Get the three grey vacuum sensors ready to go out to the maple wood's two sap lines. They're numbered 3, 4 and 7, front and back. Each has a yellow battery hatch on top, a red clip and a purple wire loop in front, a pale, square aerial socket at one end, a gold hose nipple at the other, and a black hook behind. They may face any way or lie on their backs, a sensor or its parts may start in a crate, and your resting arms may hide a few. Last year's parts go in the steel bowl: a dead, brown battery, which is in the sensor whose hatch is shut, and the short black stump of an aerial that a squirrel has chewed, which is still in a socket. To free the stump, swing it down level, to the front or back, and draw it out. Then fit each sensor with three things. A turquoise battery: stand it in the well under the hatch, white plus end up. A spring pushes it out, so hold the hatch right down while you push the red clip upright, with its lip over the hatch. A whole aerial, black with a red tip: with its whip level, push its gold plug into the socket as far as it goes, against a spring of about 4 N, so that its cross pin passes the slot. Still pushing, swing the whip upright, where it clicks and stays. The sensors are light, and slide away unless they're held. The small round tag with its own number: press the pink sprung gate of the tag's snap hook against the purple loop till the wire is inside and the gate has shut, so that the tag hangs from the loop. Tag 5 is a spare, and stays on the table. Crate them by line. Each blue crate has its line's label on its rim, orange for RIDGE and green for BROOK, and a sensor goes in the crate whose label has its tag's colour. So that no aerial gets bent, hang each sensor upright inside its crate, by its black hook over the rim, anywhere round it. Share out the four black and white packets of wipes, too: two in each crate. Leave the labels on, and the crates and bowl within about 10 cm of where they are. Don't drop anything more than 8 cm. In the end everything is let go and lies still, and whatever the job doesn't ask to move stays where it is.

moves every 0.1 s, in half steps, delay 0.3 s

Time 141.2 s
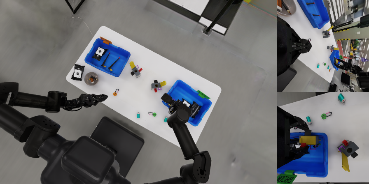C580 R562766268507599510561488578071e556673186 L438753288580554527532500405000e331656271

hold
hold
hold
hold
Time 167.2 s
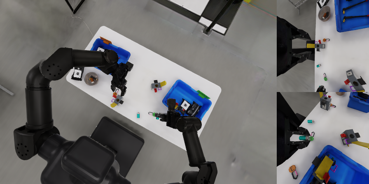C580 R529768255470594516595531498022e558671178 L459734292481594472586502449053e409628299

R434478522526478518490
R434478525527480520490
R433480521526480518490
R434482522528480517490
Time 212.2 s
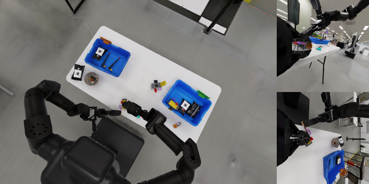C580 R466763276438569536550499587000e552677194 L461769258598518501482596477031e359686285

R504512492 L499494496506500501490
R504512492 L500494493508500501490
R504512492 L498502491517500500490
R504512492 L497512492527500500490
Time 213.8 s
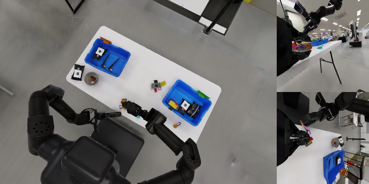C580 R466763276438569536550499587000e552677194 L461770256598517508482597519040e361693280

R504512492
R504512492
R504512492
R504512492
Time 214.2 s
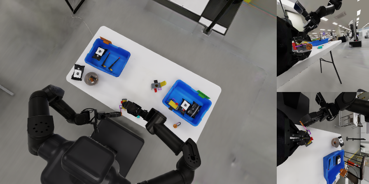C580 R466763276438569536550499587000e552677194 L461770256598517507482596519042e361693281

R504512492
R504512492
R504512492
R504512492
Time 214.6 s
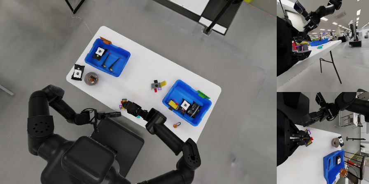C580 R466763276438569536550499587000e552677194 L461771256598517507482596519042e361693281

R504512492
R504512492
R504512492
R504512492
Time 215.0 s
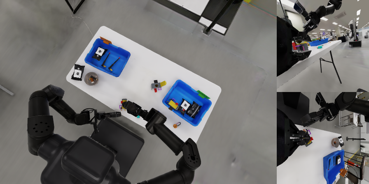C580 R466763276438569536550499587000e552677194 L461771256598517507482596519042e361693280

R504512492
R504512492
R504512492
R504512492
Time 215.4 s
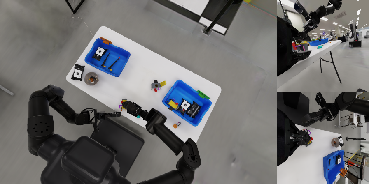C580 R466763276438569536550499587000e552677194 L461771256598517507482596519042e361693280

R504512492
R504512492
R504512492
R504512492
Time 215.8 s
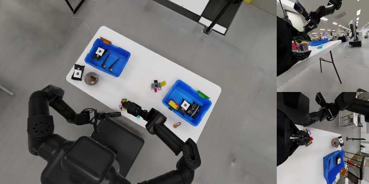C580 R466763276438569536550499587000e552677194 L461771256598517507482596519042e361693280

R504512492
R504512492
R504512492
R504512492
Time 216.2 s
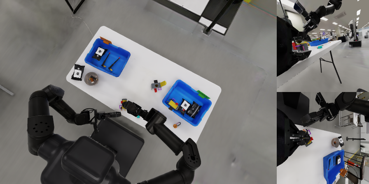C580 R466763276438569536550499587000e552677194 L461771256598517507482596519042e361693280

R504512492
R504498495 L479496488
R505486496500500500500 L460492477
R509466496 L454472475499498498495
R509448498 L457452482499498498495
R505460504 L470442507
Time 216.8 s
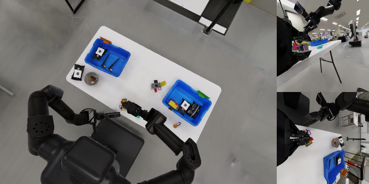C580 R466763275438570536550500587000e553677193 L458770255598517507481596520042e359692280

R500484503 L486438531497500500500
R497496500 L494436542497498500500
L495448544484494505500
L495456544470490510500
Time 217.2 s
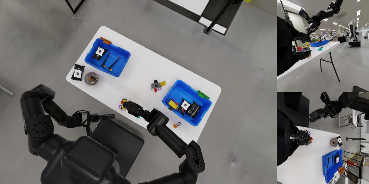C580 R468757274438570536550499587000e555673191 L450762253598518507481596518038e351684279

L498458551468486511500e444430475
L500462553470484510500
L500464557470484507500
L500466557469484508500
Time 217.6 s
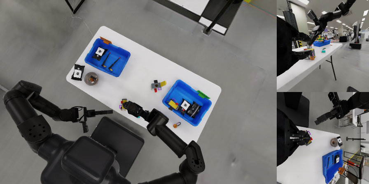C580 R468757274438570536550500587000e555673191 L448753261596526509474597502037e341670279

L501470562470482510500
L503470560472482509500
L502472559473482508500
L502474559473480508500
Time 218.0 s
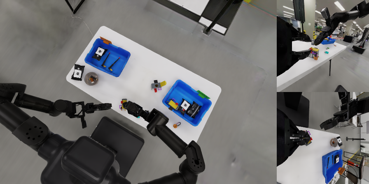C580 R468756274438570536550500587000e555673191 L446749272592538512466591474037e332660272

L502478559472480509500
L503480558472480506500
L503482560475478506500
L498486561474476509500
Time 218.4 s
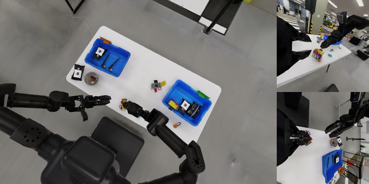C580 R468756274438570536550499587000e555673191 L445745283586549515464579449037e328655267

L501486562474476509500
L503486560476476508500
L503488560476474508500
L503490558476474508500
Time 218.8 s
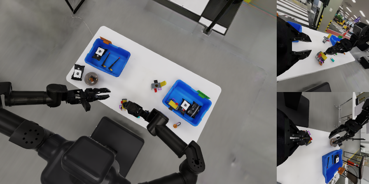C580 R468756274438570536550499587000e555673191 L444744294579558518470562428037e328654267

L505490556478474507500
L503494560478472507500
L503496560479472508500
L503498560480472507500
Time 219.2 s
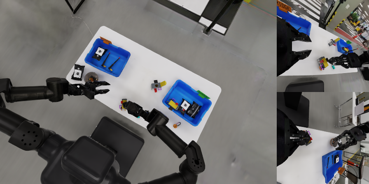C580 R468756274438570536550499587000e555673191 L443744306571568520482544412037e330654270

L503498560482472506500
L500500563482470509500
L501502562482468509500
L503502560483468508500
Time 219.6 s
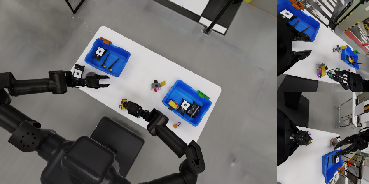C580 R468756274438570536550499587000e555673191 L442745317562576521500527404037e335654276

L500506560486468508500
L501506562486468508500e540516533
L500510557485466506500e541520532
L502516553485464506500
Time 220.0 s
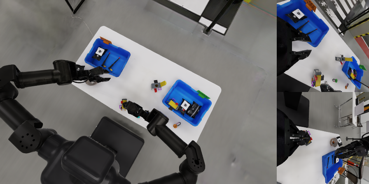C580 R468756274438570536550499587000e555673191 L441747329551583523522514403037e342654284

L498520551486466508500
L501518554488466507500
L498524551488464507500
L499526548489464508500
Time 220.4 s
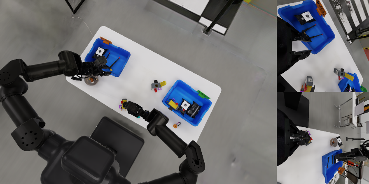C580 R468756274438570536550499587000e555673191 L440750340540588525545505411037e351656291

L499532546489466508500
L501534544490468507500
L499540538495482504500
L501538532e529528506
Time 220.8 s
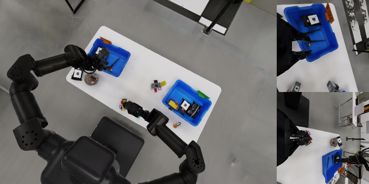C580 R468756274438570536550499587000e555673191 L440756350528592526567500426037e362659296

L498536524e522526503
L503520510
L503516508
L505518506
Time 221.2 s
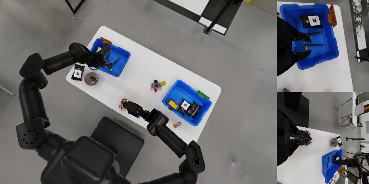C580 R468756274438570536550499587000e555673191 L439764358523594526574500433037e370663299

L504520505
L502516503
L502514503
L502516503
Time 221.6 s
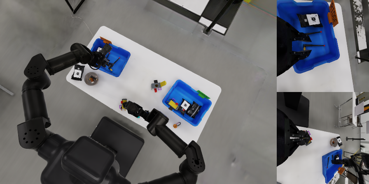C580 R468756274438570536550499587000e555673191 L439768360523594526575500433037e372665299

L502514503
L502514503
L501508502
L502504499
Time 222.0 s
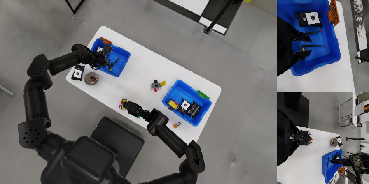C580 R468756274438570536550499587000e555673191 L439771361523594526575500433037e374667299

hold
hold
L504500499
L504500499
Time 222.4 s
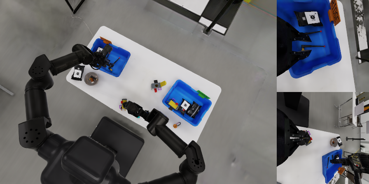C580 R468756274438570536550499587000e555673191 L439772361523594526575500433037e375668299

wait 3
L506514501
L507526502
L503524498
L501520502
L504518502
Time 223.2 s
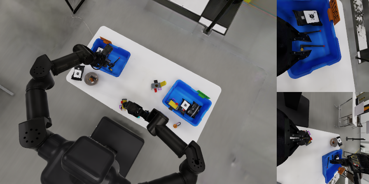C580 R468756274438570536550499587000e555673191 L441774362524594526575500433037e376668299

L504518499
L503516500500502500500
L501512502
L501512502
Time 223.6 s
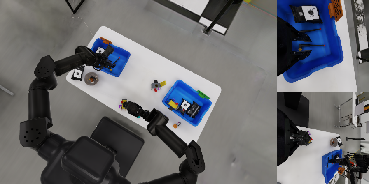C580 R468756274438570536550499587000e555673191 L441778362523594526575500433037e379670299

L501514502
L500512500
L498508501500500500463
L500502500500500500463
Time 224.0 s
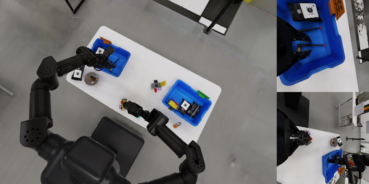C580 R468756274438570536550499587000e555673191 L442780362524594526574500433037e380672299

L500500500500500500474
L499502498500500500489
L499502498498500501489
L499502498498500501489
